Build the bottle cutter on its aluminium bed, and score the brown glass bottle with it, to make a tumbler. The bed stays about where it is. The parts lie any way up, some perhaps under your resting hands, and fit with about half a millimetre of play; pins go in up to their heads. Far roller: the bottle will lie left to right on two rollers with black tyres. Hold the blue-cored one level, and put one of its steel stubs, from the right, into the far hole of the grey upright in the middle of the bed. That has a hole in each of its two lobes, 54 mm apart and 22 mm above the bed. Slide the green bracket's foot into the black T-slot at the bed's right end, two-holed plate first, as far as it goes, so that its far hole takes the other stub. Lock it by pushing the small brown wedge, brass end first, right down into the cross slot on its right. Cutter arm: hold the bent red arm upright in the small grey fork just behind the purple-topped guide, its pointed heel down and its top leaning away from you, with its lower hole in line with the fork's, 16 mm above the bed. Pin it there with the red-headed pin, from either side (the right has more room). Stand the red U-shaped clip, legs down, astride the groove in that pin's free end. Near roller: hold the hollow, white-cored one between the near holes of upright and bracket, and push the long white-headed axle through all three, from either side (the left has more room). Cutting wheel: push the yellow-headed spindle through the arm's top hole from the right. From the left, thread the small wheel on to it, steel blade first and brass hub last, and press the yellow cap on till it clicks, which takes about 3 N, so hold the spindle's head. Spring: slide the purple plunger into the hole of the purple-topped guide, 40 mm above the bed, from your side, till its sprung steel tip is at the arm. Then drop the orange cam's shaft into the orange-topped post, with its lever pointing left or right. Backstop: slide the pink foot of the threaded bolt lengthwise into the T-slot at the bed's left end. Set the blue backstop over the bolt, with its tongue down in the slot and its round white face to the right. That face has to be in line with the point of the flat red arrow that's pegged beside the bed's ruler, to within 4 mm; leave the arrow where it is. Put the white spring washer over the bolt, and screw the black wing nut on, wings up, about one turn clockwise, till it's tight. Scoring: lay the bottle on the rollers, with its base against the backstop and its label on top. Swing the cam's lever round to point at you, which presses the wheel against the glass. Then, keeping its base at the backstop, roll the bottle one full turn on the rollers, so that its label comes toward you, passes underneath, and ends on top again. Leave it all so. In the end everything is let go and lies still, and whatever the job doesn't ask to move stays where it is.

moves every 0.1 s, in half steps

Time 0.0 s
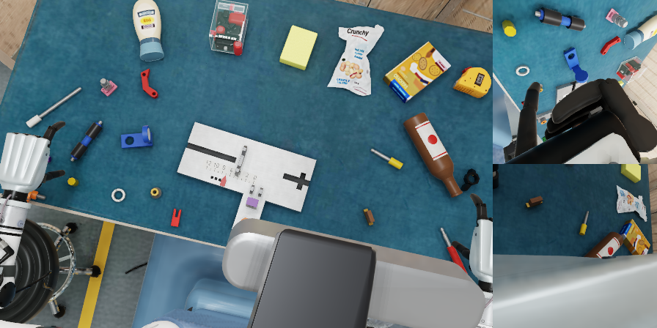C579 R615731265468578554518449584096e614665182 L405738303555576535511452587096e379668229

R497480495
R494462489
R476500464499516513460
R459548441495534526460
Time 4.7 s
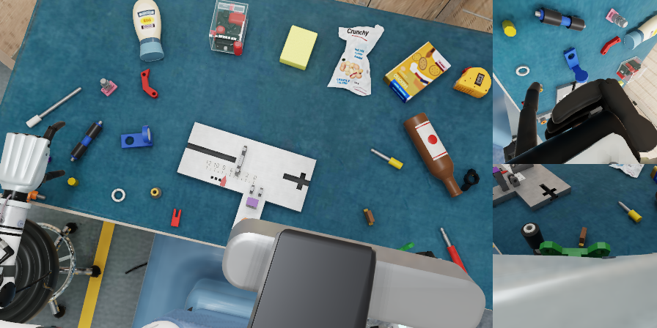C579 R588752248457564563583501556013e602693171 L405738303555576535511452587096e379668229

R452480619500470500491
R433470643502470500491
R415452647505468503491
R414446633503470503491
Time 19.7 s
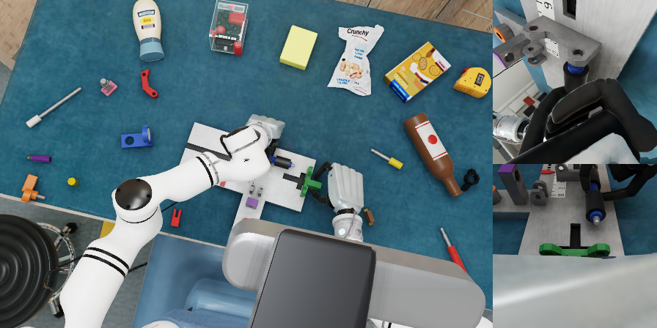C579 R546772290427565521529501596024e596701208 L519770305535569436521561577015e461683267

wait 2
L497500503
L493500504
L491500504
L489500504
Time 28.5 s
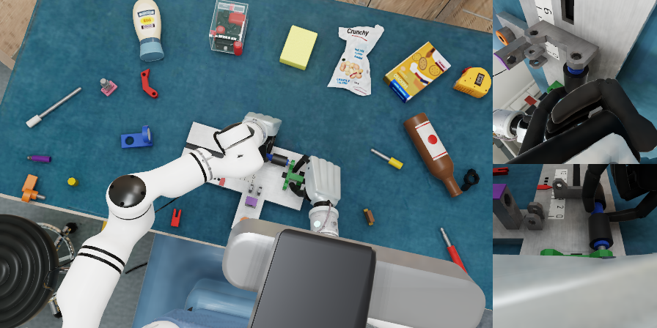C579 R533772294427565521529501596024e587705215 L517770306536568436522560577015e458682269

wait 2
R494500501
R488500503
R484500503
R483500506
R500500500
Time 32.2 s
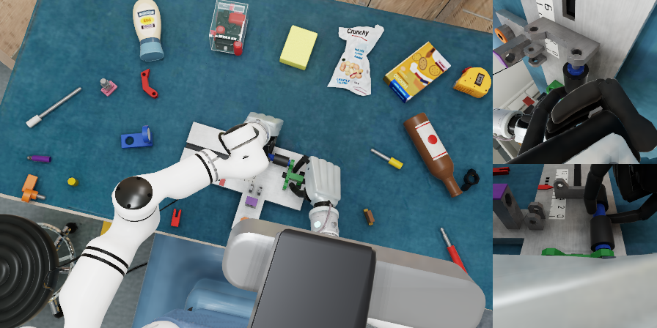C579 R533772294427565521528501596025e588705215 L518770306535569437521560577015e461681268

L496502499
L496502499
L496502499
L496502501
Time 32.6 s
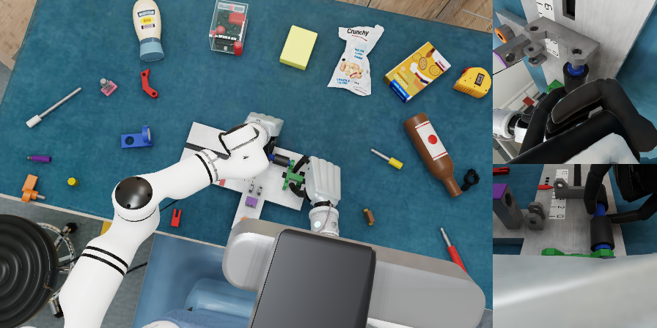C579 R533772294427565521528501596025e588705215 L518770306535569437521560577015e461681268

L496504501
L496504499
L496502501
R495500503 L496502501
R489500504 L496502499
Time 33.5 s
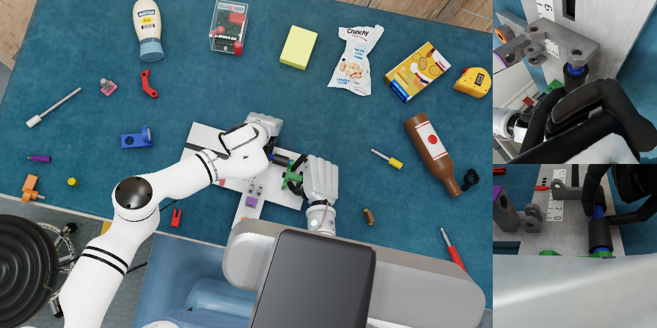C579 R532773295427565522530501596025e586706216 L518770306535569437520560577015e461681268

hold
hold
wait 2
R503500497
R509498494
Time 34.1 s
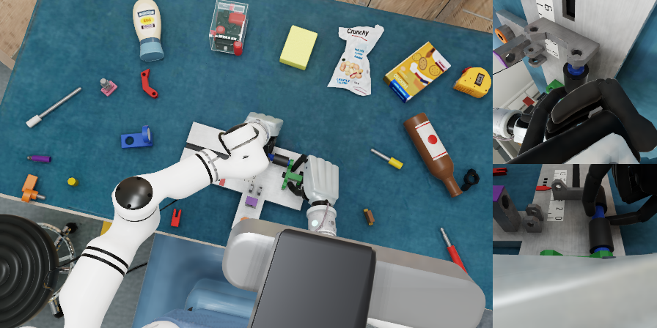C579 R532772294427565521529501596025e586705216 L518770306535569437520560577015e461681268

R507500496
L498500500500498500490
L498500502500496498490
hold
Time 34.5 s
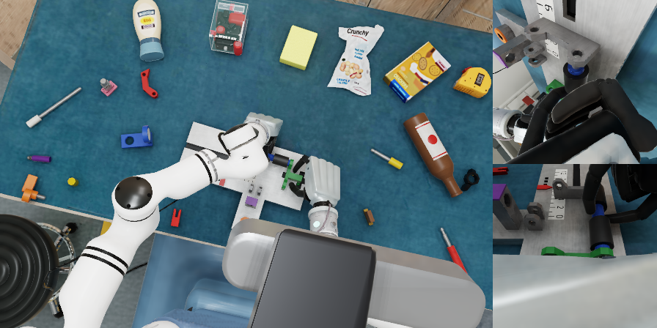C579 R533772294427565521529501596025e587705215 L518770306536569437520561577015e461681268

Re504494507
Re504494507
hold
hold
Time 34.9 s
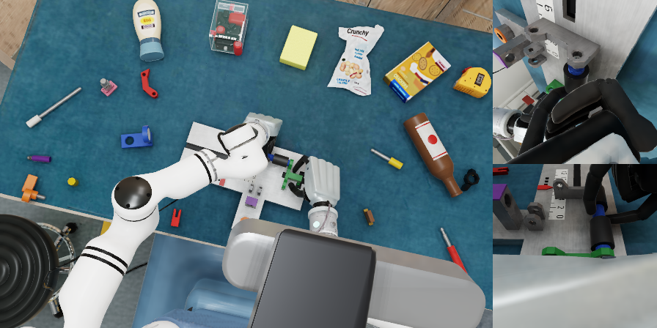C579 R533772294427565521529501596025e587705216 L517770306536569437520561577015e460682268

hold
R496500501
R490500502
R484500503
R483498506
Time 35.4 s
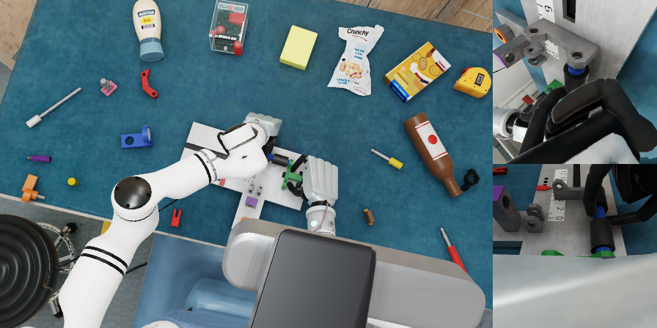C579 R532773294428566522529501596025e586705217 L517770306536569437520561577015e460682268

R491498504
R500500500
R500500500
hold
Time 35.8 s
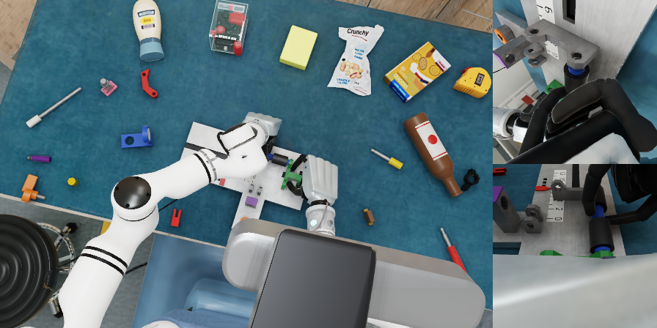C579 R532773295427565522529501596025e586705217 L517770307536569437519561577015e460682268

hold
hold
R503498497
R509498494
R511498494
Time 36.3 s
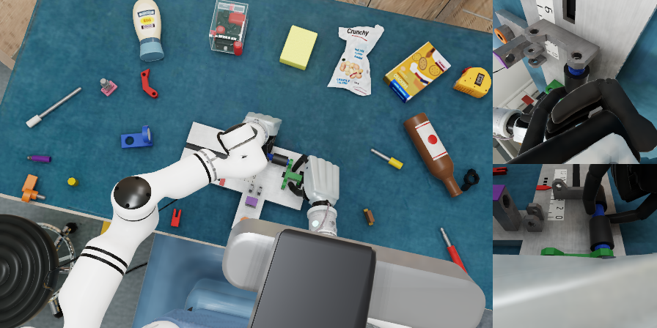C579 R533772294427565522529501596025e587705216 L517770307536569437519561577015e460682268

R507500496 L502498498500504498490
L501498496500508498490
L499500496500506500490
hold
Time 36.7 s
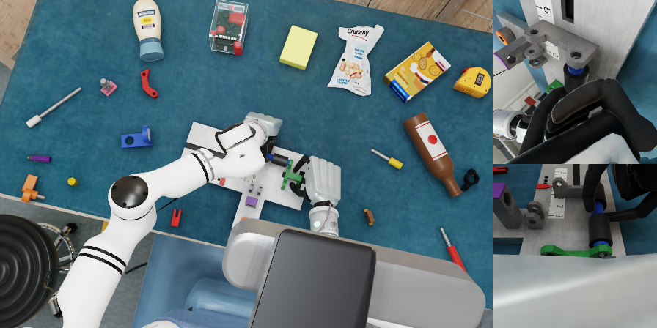C579 R533772294427565521529501596025e587704216 L517770306535568436522560577015e459682269

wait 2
R494498501
R488498503
R484500503
R483500506
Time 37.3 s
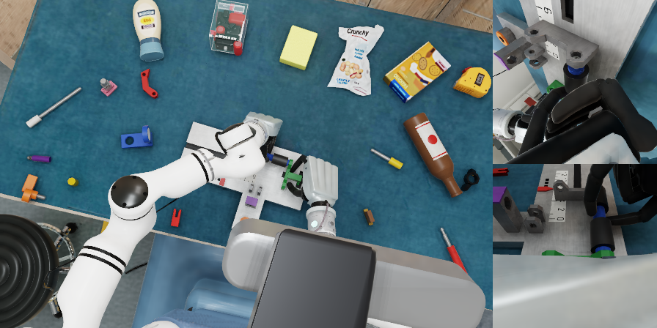C579 R532772294427565521529501596025e586705217 L517770306535569436522560577015e459682269

R491500504
R495498503
R494498501
R494498501
R494498501
R494498501
R494498501
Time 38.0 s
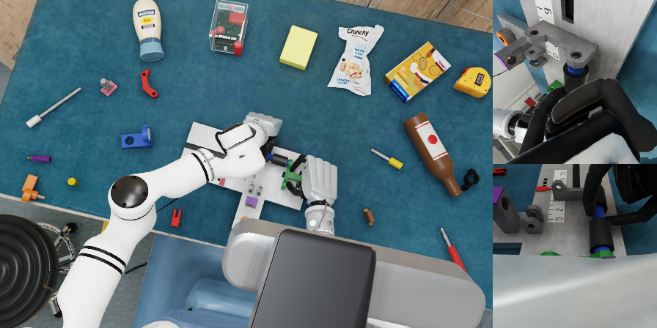C579 R531773294428566522530501596025e586705217 L517770306534569436522560577015e459682269

R494498501
R500500500
hold
R502500498
hold
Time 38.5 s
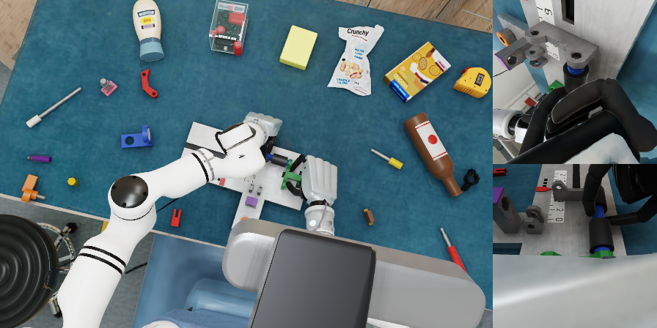C579 R531772294427565522529501596025e586705217 L517770306534569436522560577015e459682269

hold
hold
L502500500500500500519
L502500500500500500519
L502500500500500500514
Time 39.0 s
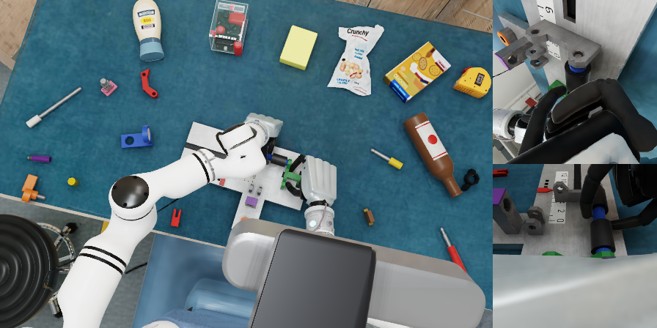C579 R531772294427565521529501596025e586705217 L517770306534568436522561576023e459682269

L499500504500500500505
L499500504
L499500504
L501498504
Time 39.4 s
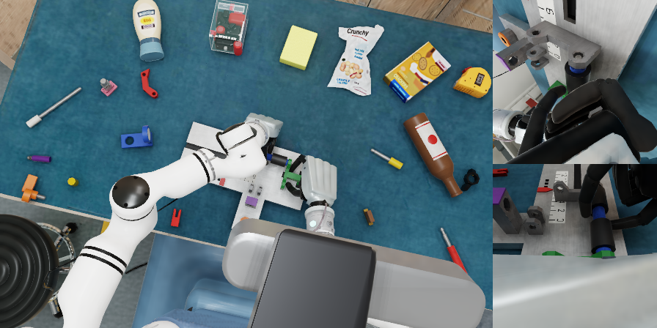C579 R531772294427565521529501596025e586705217 L517770306533568435523561576024e460682269

L501498504
L499500506
L499500506
L499500506
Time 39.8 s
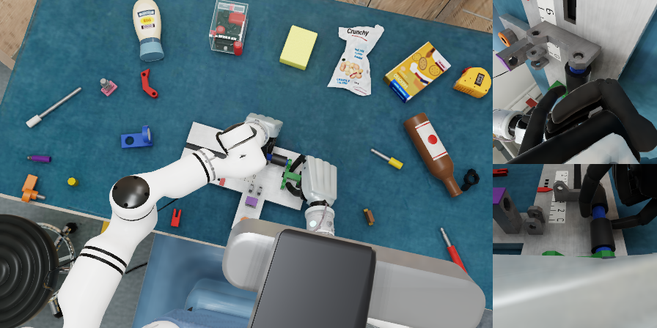C579 R531772294427565521529501596025e586705217 L517770306533568435522561576024e460682269

L501498504
L501498504
L499500506
L497500507
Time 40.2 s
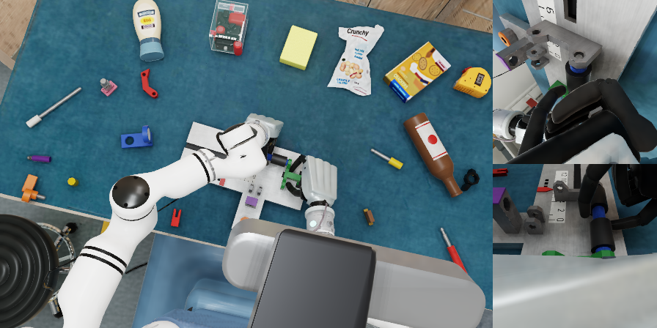C579 R531772294427565521529501596025e586705217 L517770305533568435523561576024e460682269

L499500506
L499498506
L499498506
L499500506
L499500506
L499498506
L501498506
L501498506
L501498506
L501500504
L499500504
L499500504
L499500504
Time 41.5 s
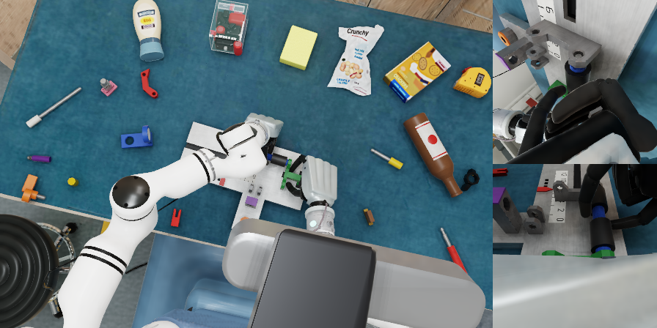C579 R531772294427565521529501596025e586705217 L517770306534568435523561576024e460682269

L499500504
L499500504
L499500504
L499500504
R497500503 L499500504
R493498504 L499500504
R489498504
R484496503
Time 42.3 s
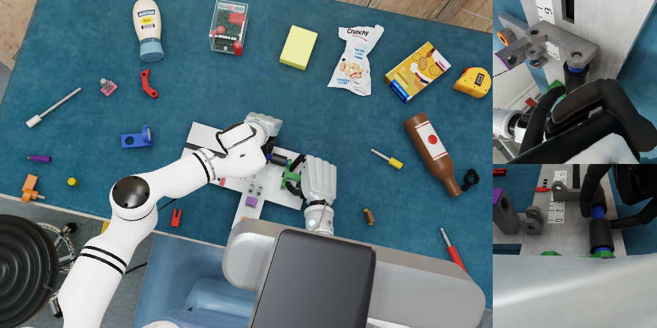C579 R531773295428565522529501596025e585705217 L517770306534568435522561576024e460682269

R490498502
R492498502e500494510
R494498501e500494510
R496498501
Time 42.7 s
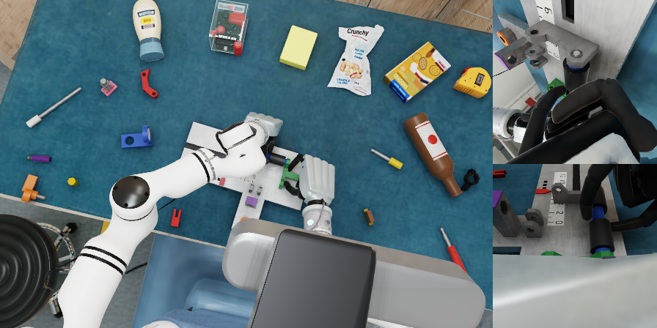C579 R530772295427565522529501596025e585705218 L517770306534568436522561576024e460681269

hold
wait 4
Le502472510
Le511446514
L497498503e523434511
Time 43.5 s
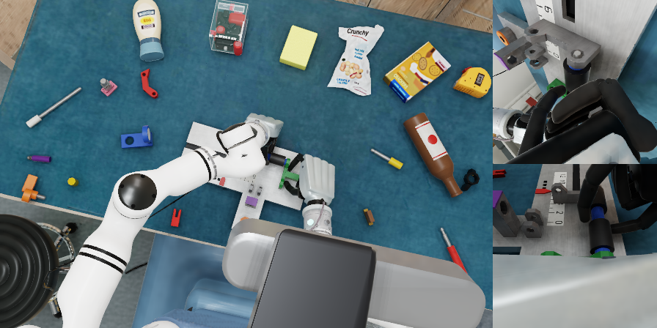C579 R530772295427565522529501596025e585705219 L517770306534568435523561576024e462676270

L497498505e533436501
L499498504e532452495
L499496506
L499498504
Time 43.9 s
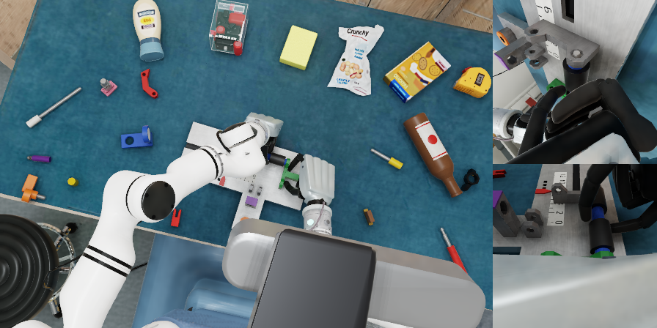C579 R530772295427565522529501596025e585705219 L517770306534568435523561576024e466668270

hold
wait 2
L489480517
L480460533
L473426535503496497500
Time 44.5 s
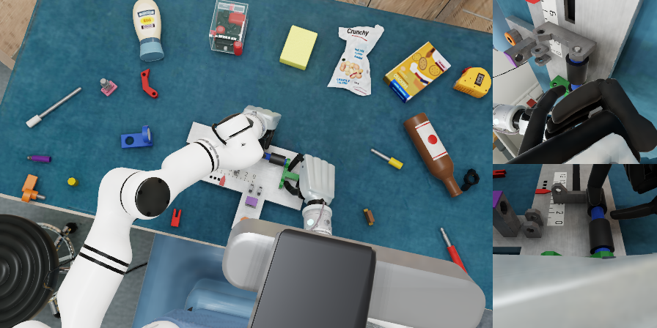C579 R530772295427565522529501596025e585705219 L515764310534569436523560576024e464663271

L472406520505494497500
L465394510512498497500
L465392501514498497500
L446404495516500499500
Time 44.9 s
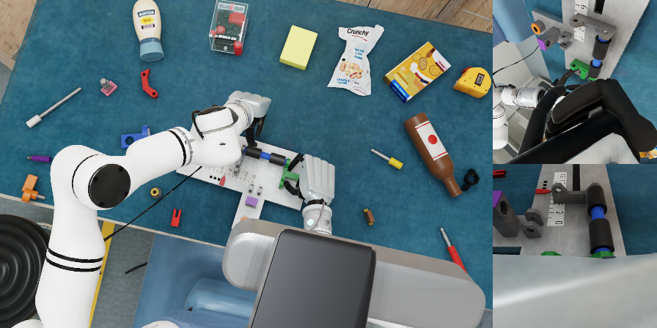C579 R530772295427565522529501596025e585705219 L509744311539572442521554581024e454643272

L432414496516498497500
L421444493514498499500
L425468494514498499500
L426482489512500499500
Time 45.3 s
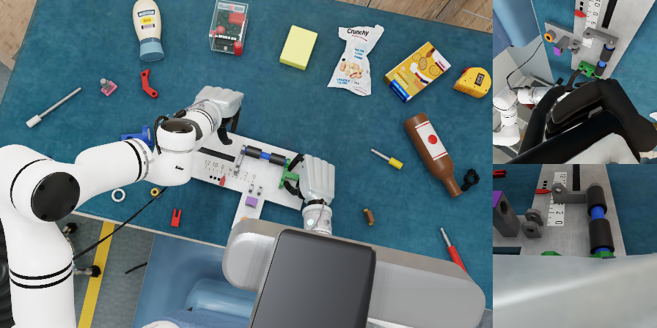C579 R530772295427565522529501596025e585705219 L495733310544576451519545587024e444627267

L423490492512500499500
L421498493512500499500
L418502491514500499500
L452500496510500500500
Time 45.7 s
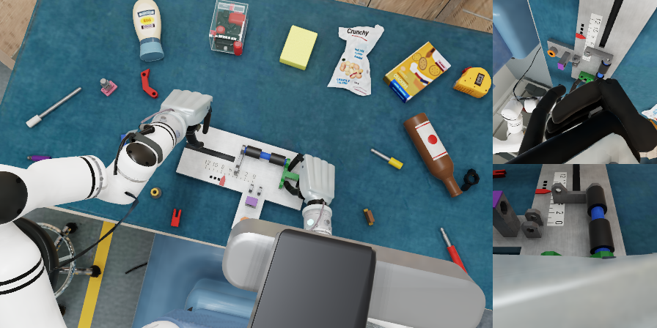C579 R530772295427565522529501596025e585705219 L480733309546579458518538591024e431624265

L452500496508500500500
L443498494511498496500
L419502493514494497500
L452500496508498498500
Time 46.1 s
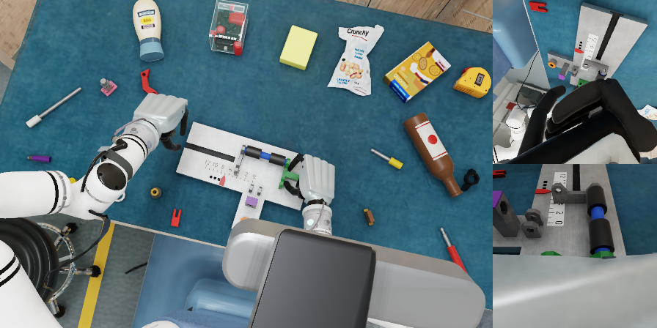C579 R530772295427565522529501596025e585705219 L469733307548580465517531594024e418627263

L456498495508498498500
L443496494511498496500
L421502493514494497500
L452500496508498498500
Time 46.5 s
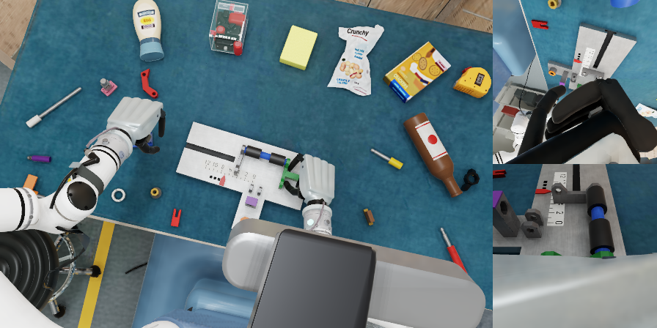C579 R530772295427565522529501596025e585705219 L457733306551581472516524596024e407629258

L454500496508498498500
L443496494511498496500
L420502491512494497500
L454500496508496498500
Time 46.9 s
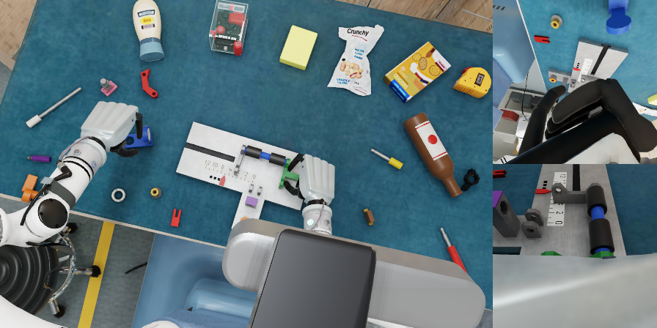C579 R530772295427565522529501596025e585705219 L446733305553582478514517598024e396632251

L454500496508498498500
L443496494509498496500
L420502491510494498500
L452500496508498500500
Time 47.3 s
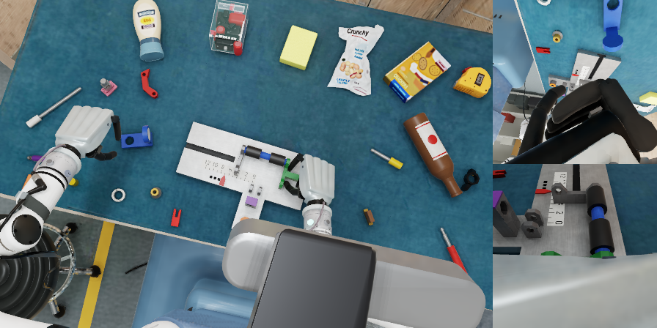C579 R530772295427565522529501596025e585705219 L435733304555582484512511599024e389634242

L454500494506498501500
L443498494507498496500
L421502493510496498500
L450500494506500501500
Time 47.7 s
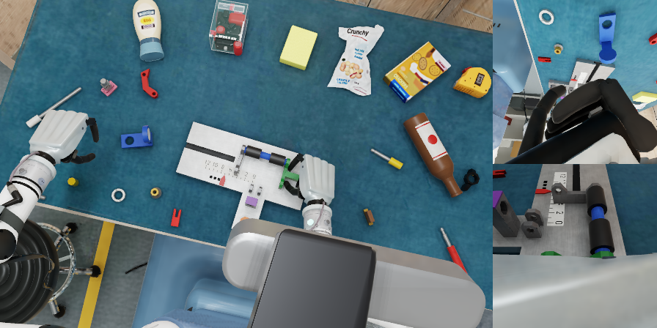C579 R530772295427565522529501596025e585705219 L424733303557581490510506599024e383636232

L460502494504500501500
L460498496
L452502494504498501500
L464500495
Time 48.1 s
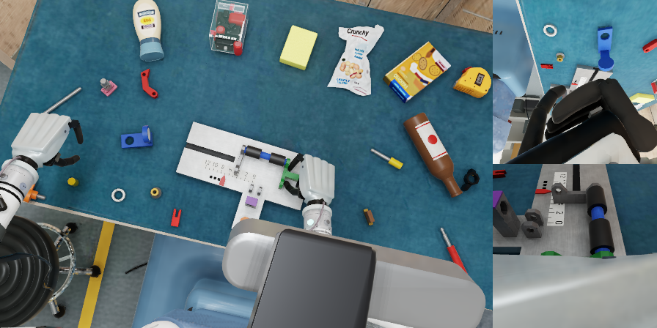C579 R530772295427565522529501596025e585705219 L416733302558581492510503599024e381637226

L472500496504500499500
L477500499
L481502498
L484500499
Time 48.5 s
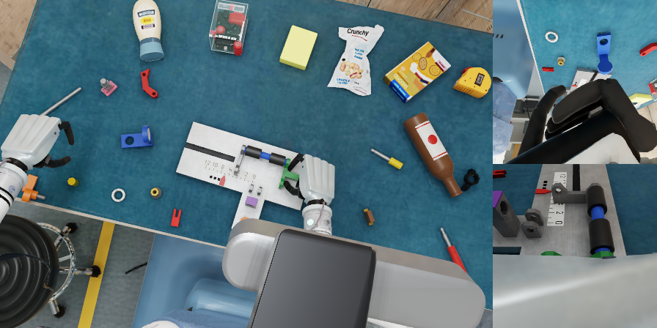C579 R530772295427565522529501596025e585705219 L412733301558581493510502600024e380638223

L485500497502498502500
L485500497
L487498497
L489500498
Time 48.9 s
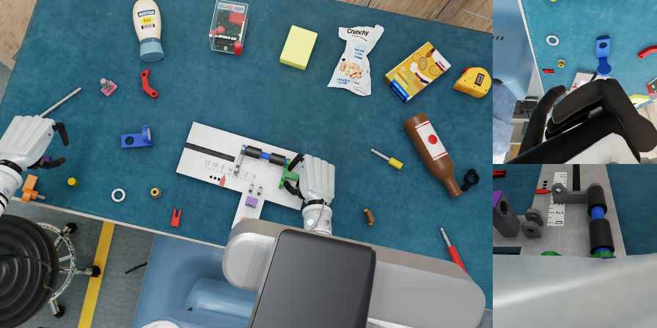C579 R530772295427565522529501596025e585705219 L409733301558582494509501600024e380638222

L494500501
hold
hold
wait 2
R506474499
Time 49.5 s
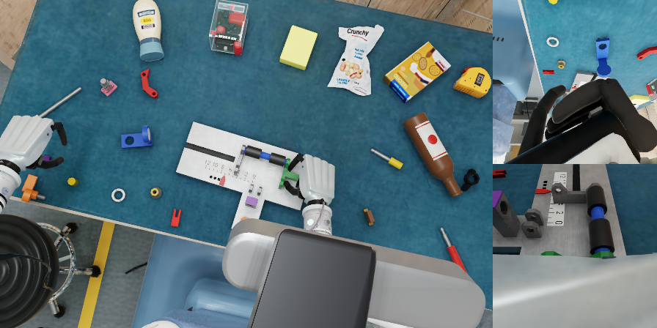C579 R530772295427565522529501596025e585705219 L409733301557582494509501600024e380638222

R509450496
R538442486501492496522
R568450473499486486522
R604476461500478471514
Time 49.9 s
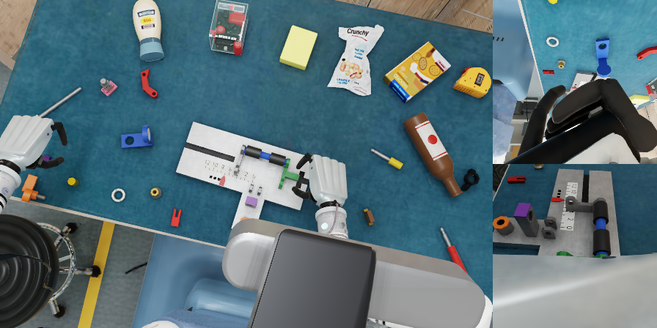C579 R536761291429569515520499598042e596694217 L409733301557582494509501600024e380638222

R611494454501468467505
R620506448499462459500
R622506447499460455500
R620506448499462459500
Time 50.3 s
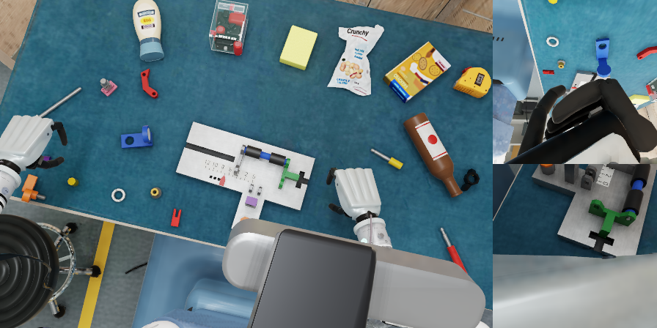C579 R555760281446584498490496599043e609676210 L409733301557582494509501600024e380638222

R622508447499462459500
R618512450500470463500
R611512456502478469500
R578526471500490482500
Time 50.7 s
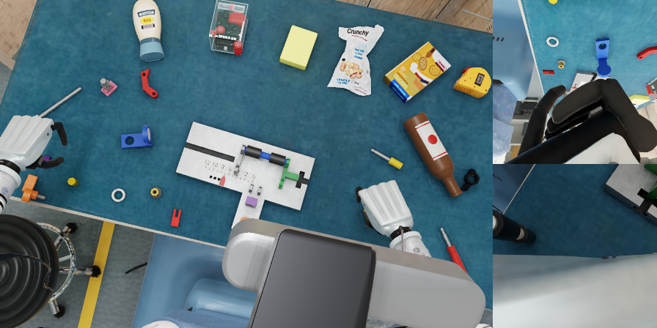C579 R574762272465593489469500595043e613665203 L409733301557582494509501600024e380638222

R550538485500498490500
R522528495
R514512499
R511502502
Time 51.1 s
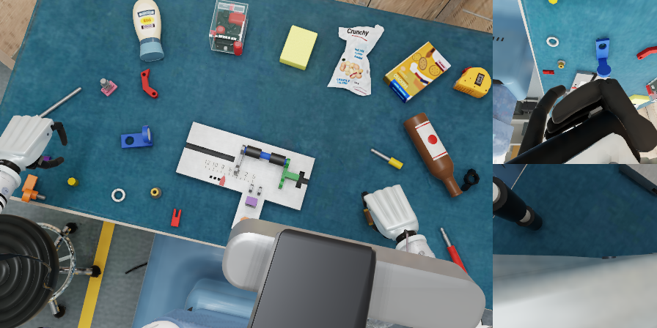C579 R577766270468594488468501595043e613667203 L409733301557582494509501600024e380638222

R511500502
R510500500
R508500500
R508500500
R511502502
R511502502
R511502502
R510500500
R510500500
R511500502
R511502502
R511502502
R511500502
R510500500
R510500500
R511500502
R511500502
R511502502
R511502502
R511500502
R510500500
R510500500
R513512501
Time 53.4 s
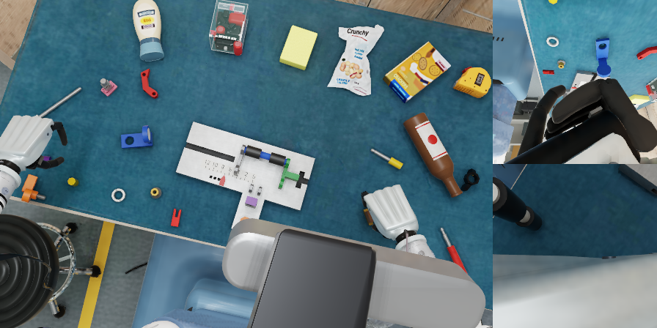C579 R577766271467594489468501595043e613667203 L409733301557582494509501600025e380638222

R516520501
R516522501
R515516501
R513516501
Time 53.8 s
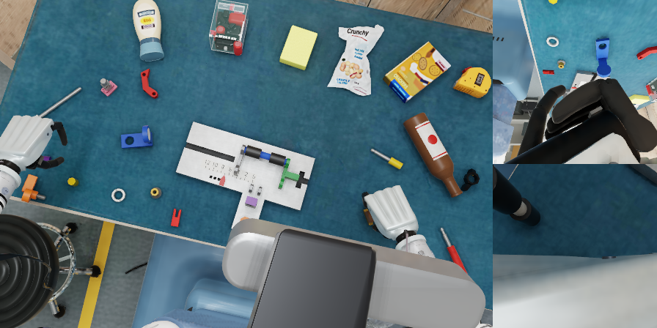C579 R578769271468594488468501595043e613670203 L409733301557582494509501600025e380638222

R510516500
R508516500
R508516500
R510512500
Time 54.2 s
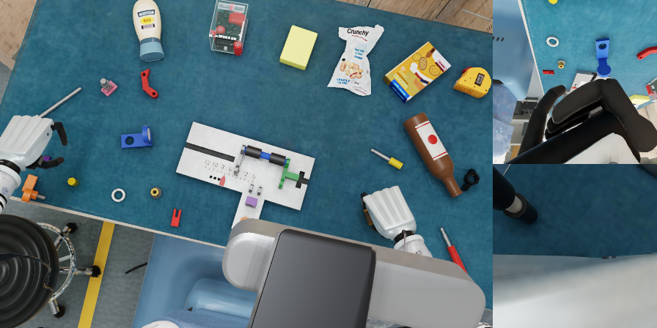C579 R578772271468594488468501595043e612672203 L409733301557582494509501600025e380638222

R510506500502502500460
R510502500502502500460
R510502500502502500478
R510502500502502498478
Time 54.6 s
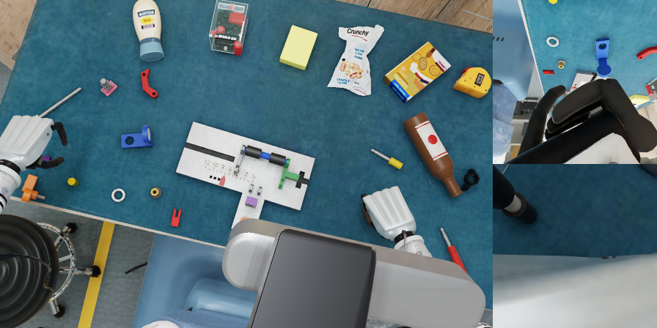C579 R578772271467594489468500595027e612673203 L409733301557582494509501600025e380638222

R510502500502502498478
R510502500
R510502500
R510502500
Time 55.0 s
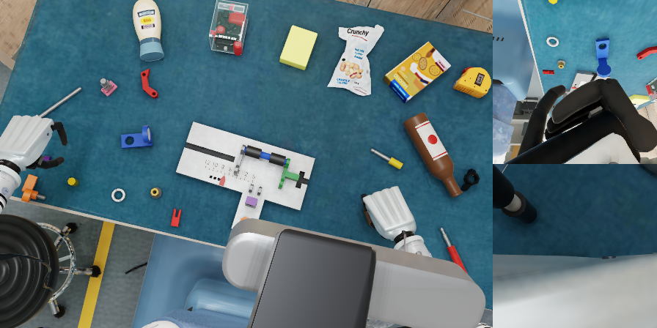C579 R578772271468594489468500595027e612673203 L409733301557582494509501600025e380638222

R510502500
R510502500
R508502500
R506502499
